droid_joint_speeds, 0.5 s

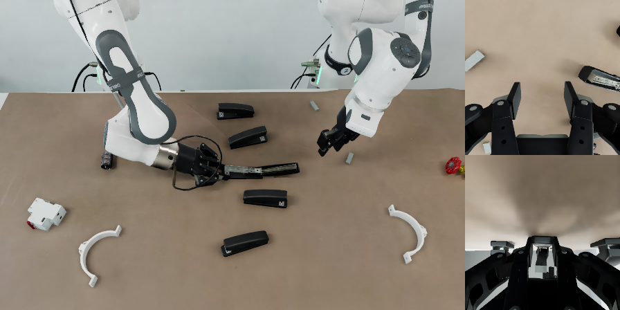R joints -4 25 29 -127 86 138 37, 478 -25 15, 1 85 -53, -100 2 0, 29. L joints -13 -7 -4 -140 -18 135 -25, 458 261 94, -1 -22 -98, 42 -89 20, 53. Camera 1038 -34 891, -58 3 -81, 3 100 2

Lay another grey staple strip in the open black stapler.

[0.00, 0.00, 0.00, 0.00, 0.00, 0.00, 0.00, 1.00, 0.00, -0.04, 0.08, -0.18, 0.35, 0.13, 1.05, 0.47]
